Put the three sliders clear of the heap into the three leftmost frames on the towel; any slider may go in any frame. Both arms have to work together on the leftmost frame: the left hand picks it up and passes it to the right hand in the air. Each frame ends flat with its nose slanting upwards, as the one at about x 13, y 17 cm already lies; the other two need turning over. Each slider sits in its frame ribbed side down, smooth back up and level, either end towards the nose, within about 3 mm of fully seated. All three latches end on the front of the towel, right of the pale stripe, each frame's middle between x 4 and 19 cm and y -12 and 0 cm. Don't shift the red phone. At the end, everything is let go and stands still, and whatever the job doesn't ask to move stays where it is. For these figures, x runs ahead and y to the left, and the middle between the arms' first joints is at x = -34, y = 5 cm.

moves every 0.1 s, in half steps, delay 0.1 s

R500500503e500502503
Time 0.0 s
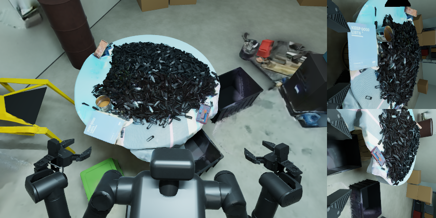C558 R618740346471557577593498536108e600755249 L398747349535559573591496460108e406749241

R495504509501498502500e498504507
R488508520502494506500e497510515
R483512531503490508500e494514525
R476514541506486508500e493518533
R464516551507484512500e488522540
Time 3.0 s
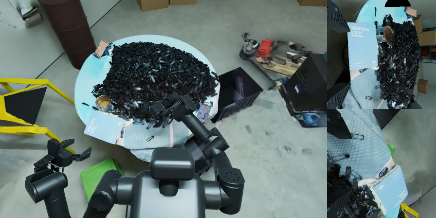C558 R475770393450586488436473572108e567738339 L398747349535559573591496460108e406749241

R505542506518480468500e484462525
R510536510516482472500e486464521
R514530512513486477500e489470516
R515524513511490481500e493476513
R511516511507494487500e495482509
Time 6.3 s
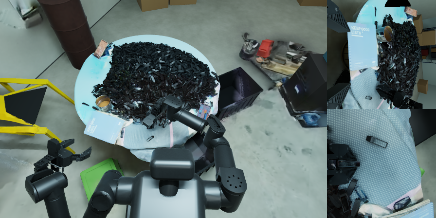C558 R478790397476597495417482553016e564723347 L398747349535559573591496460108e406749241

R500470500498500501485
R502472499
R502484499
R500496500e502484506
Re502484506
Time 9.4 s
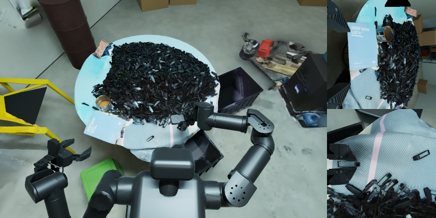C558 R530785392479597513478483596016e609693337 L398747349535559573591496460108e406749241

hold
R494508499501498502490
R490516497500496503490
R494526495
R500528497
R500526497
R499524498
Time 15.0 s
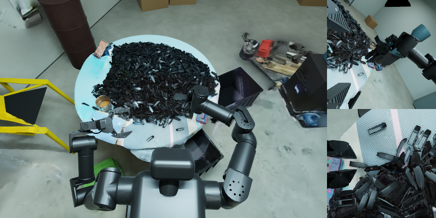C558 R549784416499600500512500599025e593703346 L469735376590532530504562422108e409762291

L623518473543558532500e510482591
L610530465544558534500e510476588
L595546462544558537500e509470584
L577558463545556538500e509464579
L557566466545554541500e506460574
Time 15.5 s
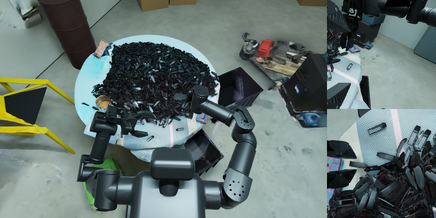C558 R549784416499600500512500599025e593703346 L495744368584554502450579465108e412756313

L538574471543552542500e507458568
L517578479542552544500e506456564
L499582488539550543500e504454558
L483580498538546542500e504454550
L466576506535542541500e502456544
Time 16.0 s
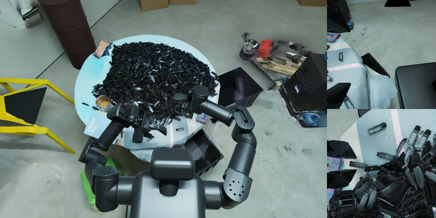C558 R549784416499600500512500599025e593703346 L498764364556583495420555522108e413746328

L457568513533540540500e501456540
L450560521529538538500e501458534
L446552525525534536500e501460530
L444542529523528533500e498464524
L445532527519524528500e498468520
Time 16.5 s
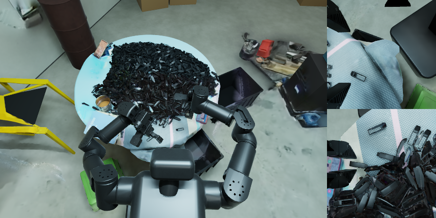C558 R549784416499600500512500599025e593703346 L486779369526596505421519559108e414736337

L451526525516522523500e499472516
L460520523513516520500e500478513
L471512518509510515500e500484510
L482506509505506509500e499490506
L489502506e500496503
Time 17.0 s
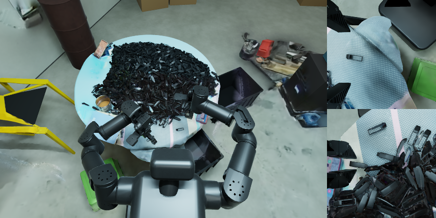C558 R549784416499600500512500599025e593703346 L477783373513598512428501570108e413731339

L495502504
hold
hold
hold
R500508500 L498512501500500500460
R501518502 L500524500500500500460
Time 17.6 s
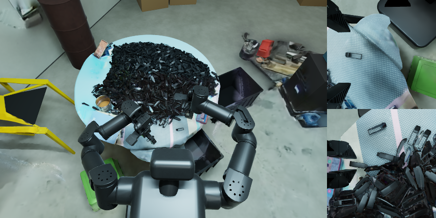C558 R549785415499600500512500599025e593703346 L477783374512598513428500570105e413731339

R501524502 L502530496499500498460
R500522503 L504530495499500498460e493496498
R500520503 L502528496499500498460e491488502
R501520504 L497522502501500502467
R501518504 L499522498500500500478
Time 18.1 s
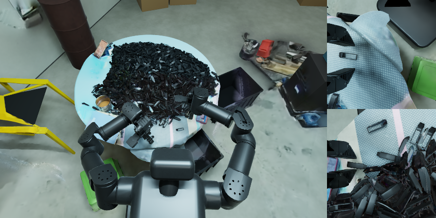C558 R550790415499600499512501599025e593706346 L477791374512598513428500570040e413732339

R499514506 L502520496499500498490
R498508504 L503512498e491480507
R498502504 L503504498e489468511
R498500504 L495496504
R498498504
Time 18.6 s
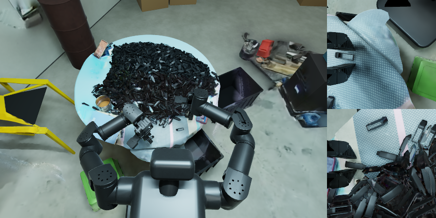C558 R550792415499600499512501599025e592707346 L477793373513598512428501570031e411730339

R498498504
R499500506 Le493478508
R500500503500498500474 L500500500500500500470e493476508
R500500503500498500474 L497496502501502502470
R500498500500500500482 L502500499498500501478
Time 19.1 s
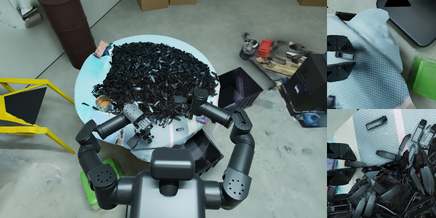C558 R549792416499600500511500599015e592707346 L477793374513598513428500570015e410727340

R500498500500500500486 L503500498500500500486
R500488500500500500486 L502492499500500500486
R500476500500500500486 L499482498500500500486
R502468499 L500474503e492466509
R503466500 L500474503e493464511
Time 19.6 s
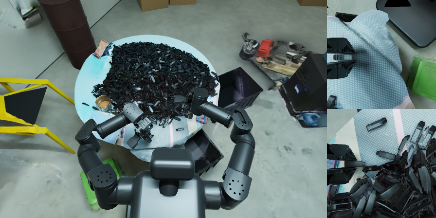C558 R549789416499600500511500599015e593705346 L477791373513598512428501570015e410725340

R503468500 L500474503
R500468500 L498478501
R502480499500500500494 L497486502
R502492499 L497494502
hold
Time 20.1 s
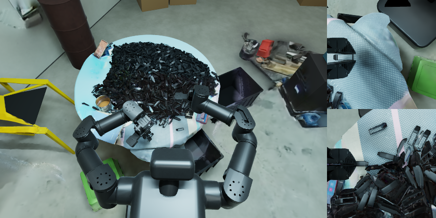C558 R549783416499600501511499599000e594702346 L477786373513598513428500570015e409721342

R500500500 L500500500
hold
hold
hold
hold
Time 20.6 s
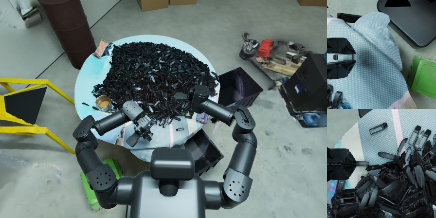C558 R549783416499600500511500599000e594702346 L477786373513598513428500570015e409721342

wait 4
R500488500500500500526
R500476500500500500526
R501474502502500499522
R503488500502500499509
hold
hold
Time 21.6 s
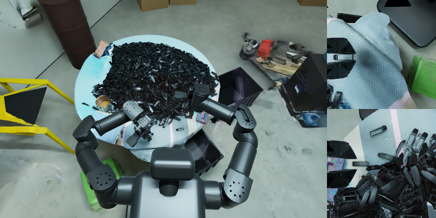C558 R549779416500600501511499599025e594700346 L477786373513598513428500570015e409721342

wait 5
R497512502
R494522502
R490530500
R490530500
R490530500498498501500
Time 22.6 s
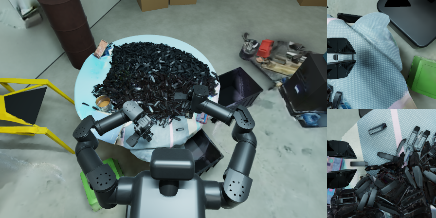C558 R548784416500600501511499599025e593702346 L477786373513598513428500570015e409721342

R493528501
R496526501
R497524502
R497522502
R498520501
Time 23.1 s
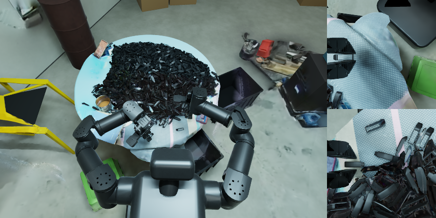C558 R548790416500600500510500599025e591705347 L477786373513598513428500570015e409721342

R497514500
R496506501
R497502502
hold
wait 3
R498500501500500500474
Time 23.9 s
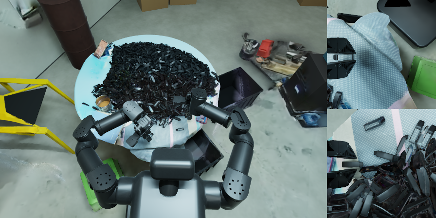C558 R548792416499600500510500599025e591706346 L477786373513598513428500570015e409721342

R498500501500500500474
R500488500500500500482
R500476500500500500486
R500466500500500500486
R502466499500500500486
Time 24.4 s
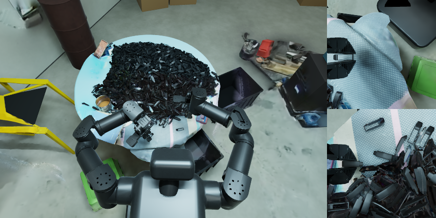C558 R547789416499600500510500599015e591705347 L477786373513598513428500570015e409721342

R502470499
R502482499
R502494499
R502498496
R502498496
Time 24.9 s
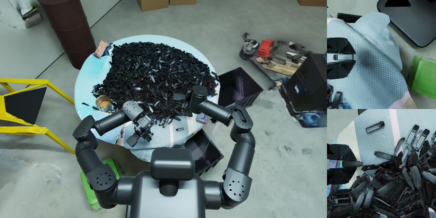C558 R547785416500600501510499600015e592703347 L477786373513598513428500570015e409721342

R502498496
R502498496
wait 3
R487504487495494504490e500504500
R457508455480478513490e499512498
R432510419465462520490e496522498
R436506401459454519490e494528499
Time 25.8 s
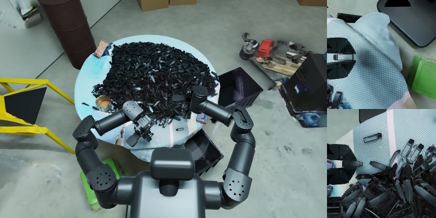C558 R540785407493599485494514599015e592704346 L477786373513598513428500570015e409721342

R452500406464456515490e496526498
R475498438477470510490e498518497
R492500476491488505490e499510498
R498502497
hold
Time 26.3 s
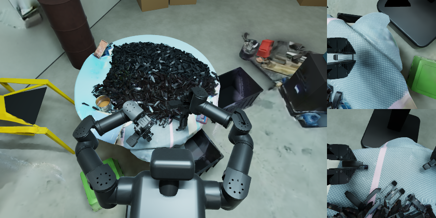C558 R534785393490594466472530591015e591708346 L477786373513598513428500570015e409721342

hold
hold
R488504497
R478506494
R482516496
R492526499e492494503
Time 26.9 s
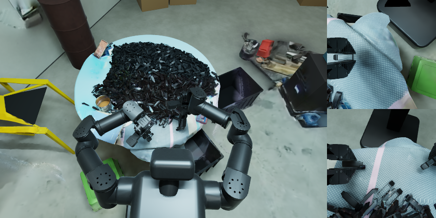C558 R531786392491593465471531591015e590709347 L477786373513598513428500570015e409721342

R498520501e498488504
R504508505
R501504507
R499504506
R499504506
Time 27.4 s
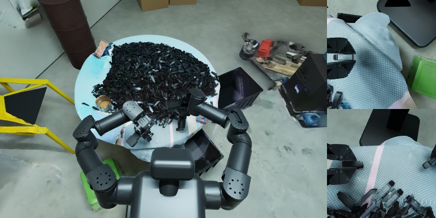C558 R531789392491593465471531591015e589708347 L477786373513598513428500570015e409721342

R499504508e495484504
R497504510e492482506
R500502510507500499490
R499502508510502503490
R502500506514504502490
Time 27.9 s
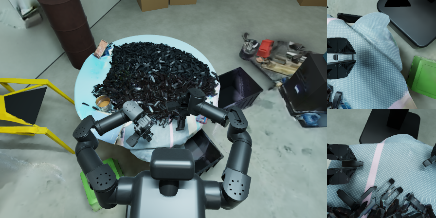C558 R530790393490594468471528592015e590706347 L477786373513598513428500570015e409721342

R501502504518504504490
R501502502521502504490
R503502500521504504490
R502502499521504504490
R502502499521502504490
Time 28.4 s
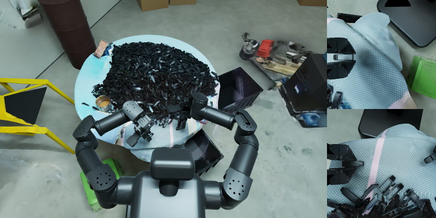C558 R531790394486598486474510596015e598706343 L477786373513598513428500570015e409721342

R504502499520502502490
R506502498516502501490
R507502499509502498490
R508502501
R508502504504500492490
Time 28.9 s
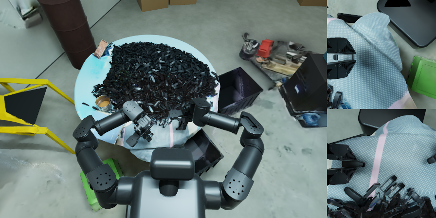C558 R532790394486599496476500597015e602706341 L477786373513598513428500570015e409721342

R506504505506500485490
R500502503505498484490
R501502502503498485490
R504500502503500490490
R504500502502500493490
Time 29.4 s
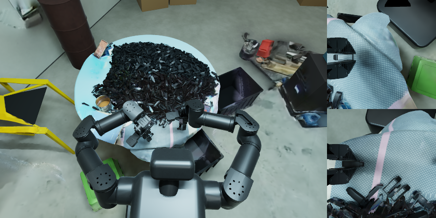C558 R533792394498600499476500597015e599704343 L477786373513598513428500570015e409721342

R504500502500500497514
R500500500500500500512
R501488502500500500510
R501476502
R501468502
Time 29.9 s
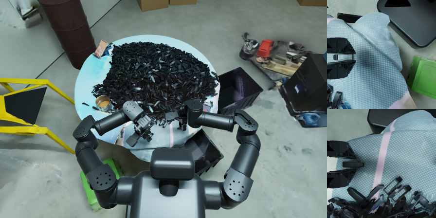C558 R534790394499600499475501597025e598703344 L477786373513598513428500570015e409721342

R501466502
R500470503
R500482503
R501494502
hold
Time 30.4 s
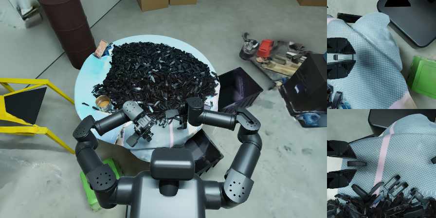C558 R534785394499600500475500597025e599700344 L477786373513598513428500570015e409721342

hold
L506498495498498497490e499502498
L525494486491492489490e500510497
L549488472481484479490e504522495
L573480461472476471490e505532491
L590466456465468464490e507540487
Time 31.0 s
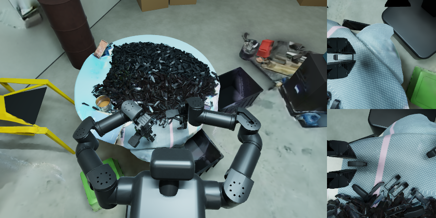C558 R534785395499600500475500597025e599700344 L486784368525597503422518560015e409725340

L597450455455462459490e508548481
L596432461447456455490e507554477
L589416471438452452490e507558469
L576404487430450453490e509562465
L555398505423450453490e508564458
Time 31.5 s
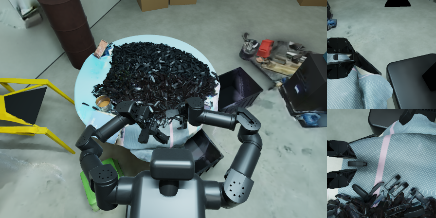C558 R534785395499600500475500597025e599700344 L510764359565572477426568505015e411737334

L530396522419452454490e508564451
L503402540416454457490e507560447
L478414550413460456490e503558442
L454430558414464458490e503554439
L437448562417468461490e501548436
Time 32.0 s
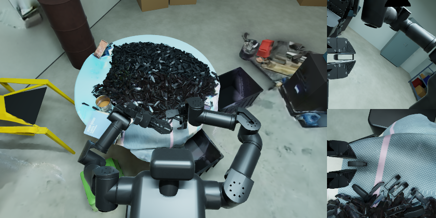C558 R534785395499600500475500597025e599700344 L510739367594517472467562428015e412751321

L423462557422474462490e501542436
L414478552429480464490e501536439
L415488543437484468490e501530443
L419498533448488472490e501524449
L430502524462490477490e500518457
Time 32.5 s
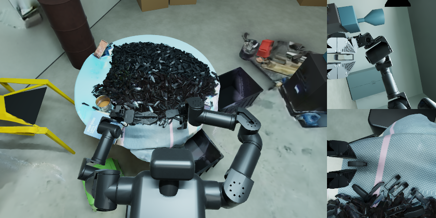C558 R534785395499600500475500597025e599700344 L490731379596475491494513401015e412760308

L447504516471494482490e500512467
L468504507481496489490e500508480
L487504503494498495490e501504492
hold
hold
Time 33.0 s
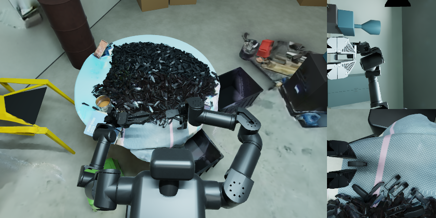C558 R534785395499600500475500597025e599700344 L482732381594466498498500400015e412762302

hold
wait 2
R496502495500500503500e502500499
R486506485496496508500e509502495
R470510475493492518500e515502491
R453512463491490527500e525504486
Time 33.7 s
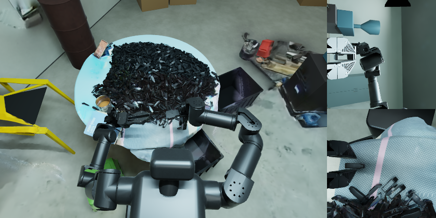C558 R531785391492600496473501596025e601700342 L482732381594466498498500400015e412762302

R441506450488490537500e531506481
R425492442487494545500e537506476
R412470442488498553500e539506472
R403446446488504560500e539506469
R405420460489510564500e541506468
